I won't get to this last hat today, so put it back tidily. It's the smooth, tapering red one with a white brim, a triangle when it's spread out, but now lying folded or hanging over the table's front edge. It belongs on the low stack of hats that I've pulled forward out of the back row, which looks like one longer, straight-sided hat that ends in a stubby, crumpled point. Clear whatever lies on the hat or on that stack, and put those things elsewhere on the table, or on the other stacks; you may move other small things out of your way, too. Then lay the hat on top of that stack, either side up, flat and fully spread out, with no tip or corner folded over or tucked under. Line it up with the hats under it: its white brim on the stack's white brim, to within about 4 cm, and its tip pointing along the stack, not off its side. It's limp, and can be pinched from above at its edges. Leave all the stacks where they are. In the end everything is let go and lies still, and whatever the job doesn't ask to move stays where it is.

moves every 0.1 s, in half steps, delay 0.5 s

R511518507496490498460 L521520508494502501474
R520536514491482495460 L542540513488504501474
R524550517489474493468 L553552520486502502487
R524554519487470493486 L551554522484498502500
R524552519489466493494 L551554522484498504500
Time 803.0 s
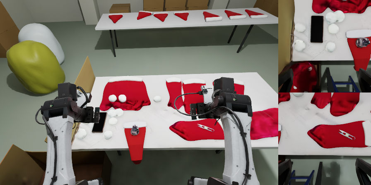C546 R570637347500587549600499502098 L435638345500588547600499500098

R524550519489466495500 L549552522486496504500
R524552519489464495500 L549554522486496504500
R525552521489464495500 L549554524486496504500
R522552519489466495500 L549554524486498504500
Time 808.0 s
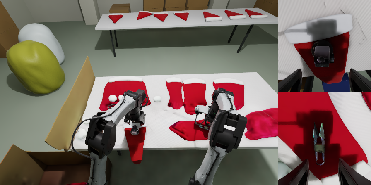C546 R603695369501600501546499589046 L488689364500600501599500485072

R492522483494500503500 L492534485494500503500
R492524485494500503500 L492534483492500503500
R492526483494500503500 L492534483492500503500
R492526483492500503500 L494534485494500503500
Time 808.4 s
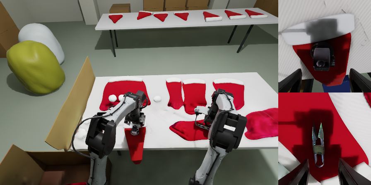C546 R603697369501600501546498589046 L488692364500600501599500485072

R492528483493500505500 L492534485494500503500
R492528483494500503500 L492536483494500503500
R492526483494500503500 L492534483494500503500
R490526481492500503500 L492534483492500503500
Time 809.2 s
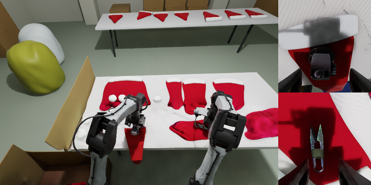C546 R604700369501600501546498589046 L489697364501600502599500485072

R490528485494500503500 L492532483492500503500
R490526485 L492528481492500503500
R490524481494500503500 L492522483494500503500
R490524481495500505500 L492518483494500503500
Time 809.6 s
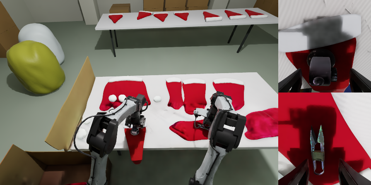C546 R604702369501600501546498589046 L489700365500600501599500485072

R490526483495500505500 L492518485494500503500
R490526483495500505500 L492516485
R488528481493500505500 L494514487
R488528481493500505500 L495508493
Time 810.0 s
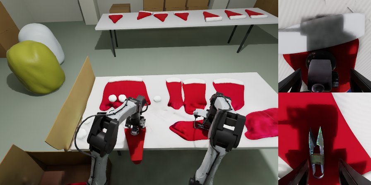C546 R604704369501600501546498589046 L489702364500600501599500485072

R490528483495500505500 L498504496
R490528483494500503500
R488528481495500505500
R488524481493500505500
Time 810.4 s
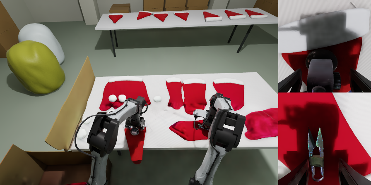C546 R604705369501600502546498589046 L488703363499600499599500485072

R488520481493500505500
R488518481495500505500
R488516483494500503500
R488518481495500505500
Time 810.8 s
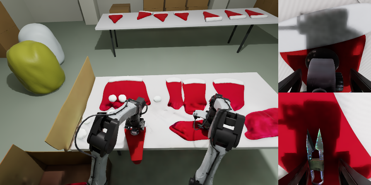C546 R604707369502600502546498589046 L487704362499600498599501485072

R500500500500500500500
R500500500
R500498500
R500496500
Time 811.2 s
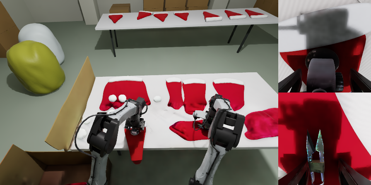C546 R604708369501600501546498589046 L487704362499600498599501485072

R500494500
R500492502
R500490504
R500488504
R500488504
R498488498 L500500500500500500490
R495488493 L500500500500500500490
R493488489 L500500500500500500495
R493488489502500500467 L500500500500500500465
R493488491500500500467 L500500500500500500465
R495490493500500500484 L500500500500500500484
